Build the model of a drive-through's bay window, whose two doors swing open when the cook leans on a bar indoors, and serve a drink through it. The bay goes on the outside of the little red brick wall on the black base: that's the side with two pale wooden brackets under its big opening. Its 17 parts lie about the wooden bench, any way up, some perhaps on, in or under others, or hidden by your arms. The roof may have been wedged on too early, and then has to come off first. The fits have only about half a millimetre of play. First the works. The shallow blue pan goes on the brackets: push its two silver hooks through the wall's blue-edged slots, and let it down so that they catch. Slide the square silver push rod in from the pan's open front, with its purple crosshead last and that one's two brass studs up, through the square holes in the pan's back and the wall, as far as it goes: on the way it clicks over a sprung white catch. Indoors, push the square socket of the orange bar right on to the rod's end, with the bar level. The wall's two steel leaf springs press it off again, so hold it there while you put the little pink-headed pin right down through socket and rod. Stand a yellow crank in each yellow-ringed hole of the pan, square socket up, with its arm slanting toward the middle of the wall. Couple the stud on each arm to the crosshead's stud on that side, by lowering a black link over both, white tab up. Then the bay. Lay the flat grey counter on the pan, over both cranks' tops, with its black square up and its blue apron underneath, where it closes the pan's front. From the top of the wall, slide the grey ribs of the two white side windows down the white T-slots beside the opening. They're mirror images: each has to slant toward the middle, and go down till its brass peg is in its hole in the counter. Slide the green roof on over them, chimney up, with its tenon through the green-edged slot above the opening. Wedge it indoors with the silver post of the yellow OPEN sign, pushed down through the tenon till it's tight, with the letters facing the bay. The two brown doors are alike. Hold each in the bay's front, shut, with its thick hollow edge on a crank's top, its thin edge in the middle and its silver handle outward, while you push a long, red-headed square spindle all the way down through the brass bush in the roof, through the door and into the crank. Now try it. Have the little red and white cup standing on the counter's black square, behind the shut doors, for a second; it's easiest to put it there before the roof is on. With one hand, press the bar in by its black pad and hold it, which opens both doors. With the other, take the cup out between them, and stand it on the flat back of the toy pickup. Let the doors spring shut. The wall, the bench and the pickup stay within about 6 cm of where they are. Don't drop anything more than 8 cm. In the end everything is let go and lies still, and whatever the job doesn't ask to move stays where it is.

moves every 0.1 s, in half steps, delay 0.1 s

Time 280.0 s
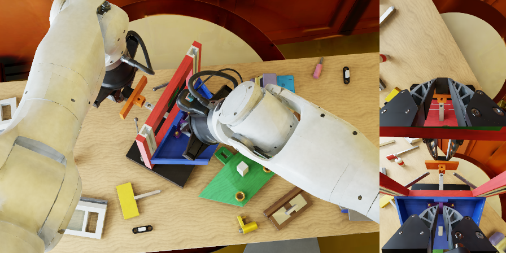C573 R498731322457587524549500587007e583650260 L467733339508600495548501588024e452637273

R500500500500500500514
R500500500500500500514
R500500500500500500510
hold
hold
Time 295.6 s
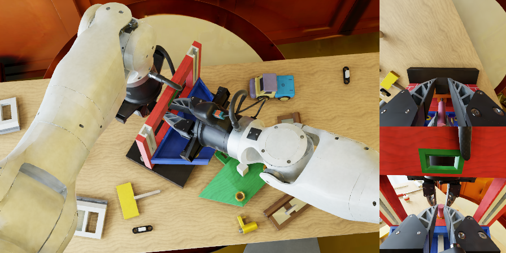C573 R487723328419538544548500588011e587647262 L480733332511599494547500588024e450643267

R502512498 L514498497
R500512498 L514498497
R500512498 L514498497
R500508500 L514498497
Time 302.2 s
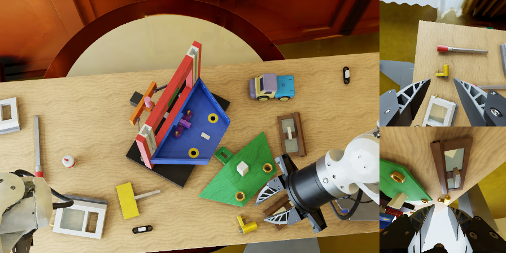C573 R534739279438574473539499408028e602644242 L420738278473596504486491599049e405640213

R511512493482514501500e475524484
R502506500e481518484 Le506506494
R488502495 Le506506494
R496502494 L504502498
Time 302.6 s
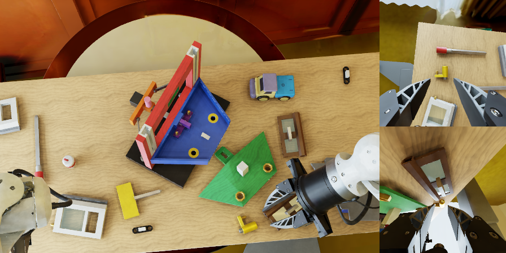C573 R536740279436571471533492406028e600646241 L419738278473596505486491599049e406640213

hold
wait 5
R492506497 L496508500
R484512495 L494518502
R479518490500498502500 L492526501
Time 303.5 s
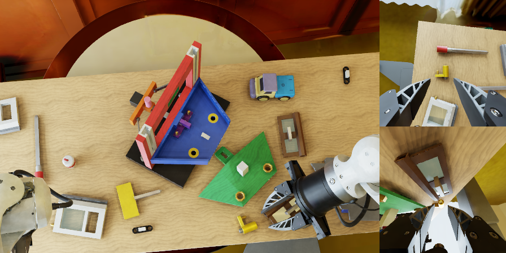C573 R534741278436571471534491406028e598648240 L419740278473596505486491599049e407641212

R475520492e459532485 L492530501
R476520494e455534480 L492528501
R469518486 L492524501
R479516486 L496518502
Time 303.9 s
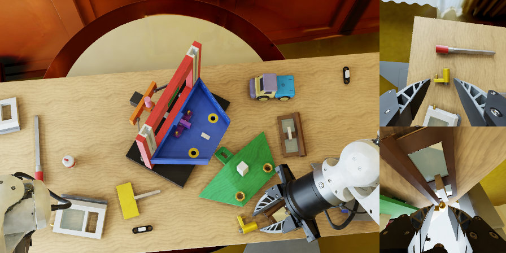C573 R530745276436571470535492407028e593652238 L417746278473596505486491599049e409643213

R488512495 L498514502
R492510497e479514492 L500508502
R494506500e477514492
R492504497
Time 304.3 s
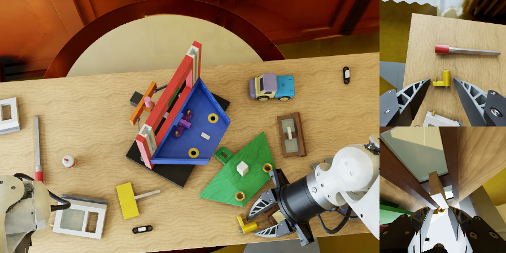C573 R528747276436571471534492406028e590653237 L416747278473596504485491599049e410644213

R496502496
R502502500498500500472 L502500502498500500460
R502500500498500500472 L502500500498500500460
R500500502500500500486 L500500500500500500465
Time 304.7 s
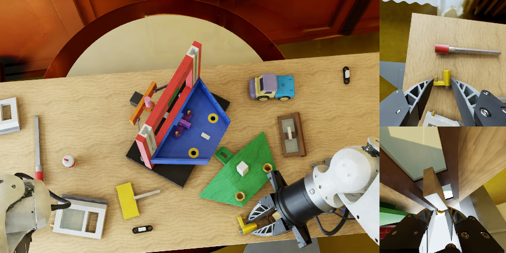C573 R528747275436570470535491407016e589654236 L417747279473596504485492599035e410644214

R500500502500500500486 L500500500500500500466
R500500504500500500486 L500500500500500500466
hold
R502492502 L500492498
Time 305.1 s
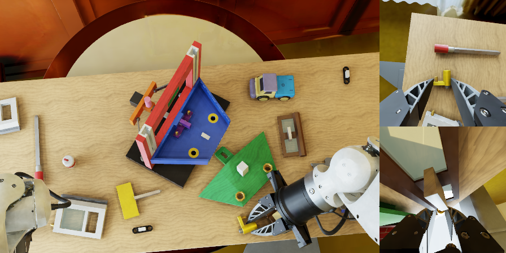C573 R528747275436570470534491407016e589654236 L417747279473596504485492599035e410644214

R502484500 L500484498
R504476500 L498476498
R504472500 L498470498
R504474500 L498472500
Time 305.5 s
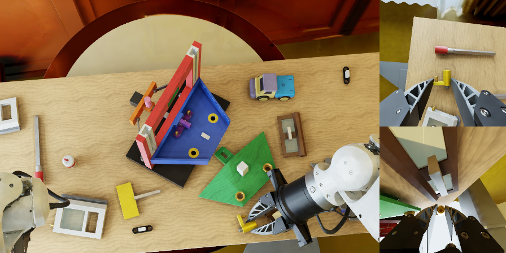C573 R528744275435570470534491407016e590654235 L417744279473596504486492599035e408643213

R504476500e503498482 L500476500
R504486498e499502486 L500486498e501498490
R498496498 L500494498e503502492
hold
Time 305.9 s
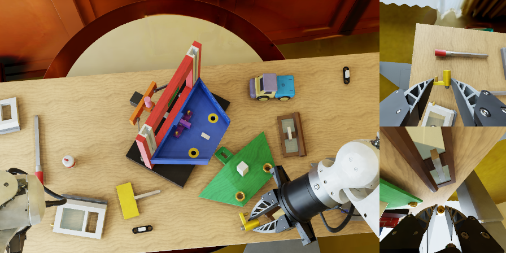C573 R528740275436570470535491407016e591653233 L417740279473596504486492599035e407641212

hold
hold
R502482524519490491490 L514494499510516499490
R502462548537482483490 L528486500520534498490
R501446566552474480490 L541480493526550496490
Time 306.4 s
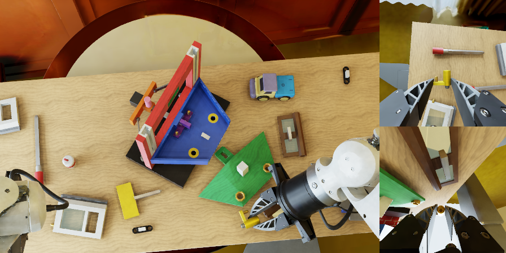C573 R528738278440576473538498408016e593652233 L419739280474596512493486599035e405639210

R502444570558468477490 L547478492532556497490
R496450574564460477490 L553478486532560497490
R488460573566454477490 L557478484532562497490
R482466573564452477490 L555476486534562497490
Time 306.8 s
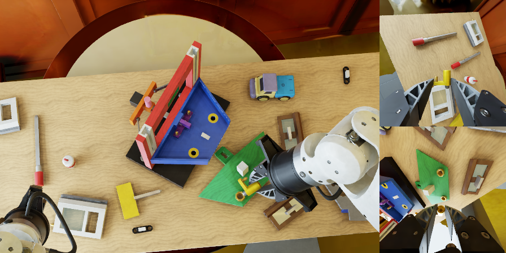C573 R528728295461592501566529431016e598648235 L430733281491587548537458583035e399628201

R478468575562450475490 L555478484532562497490
R472466574560448473490 L553480484532562497490e487466487
R466462576559448471490 L551480486534562499490e493478489
R460466577559452467490 L543482489534560499490
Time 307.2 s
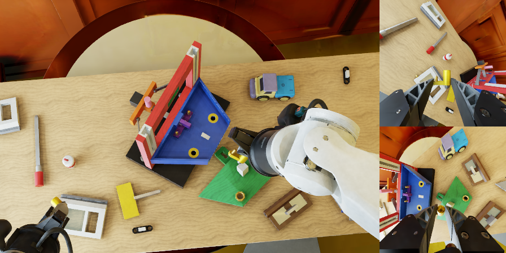C573 R523722310475592531591533476016e597648240 L443727280521571567567439543035e395621199

R454470577559456467490 L541484493536560499490
R445486566557464466490 L534490499540558503490
R447502562557472464490e442528523 L532492503542558503490
R453520540540480475490 L532492505542558501490
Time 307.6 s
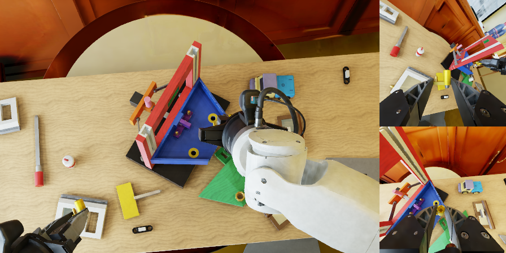C573 R515719324487576564599507512016e591651247 L453723279553550568574434490035e396623200

R464530523523488486490 L529492508544556503490
R485530515513496493490 L529492510544556503490
R492528505 L529490512542558501490
R496516502 L527490514542554501490
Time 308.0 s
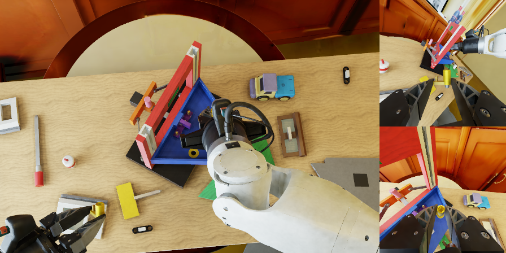C573 R511724327488570571598500517016e585654248 L460721279577533554562443446035e400631204

R498506502 L527490516540550501490
L521494512532540503490
L515494513526530502490
L508498507512516501490
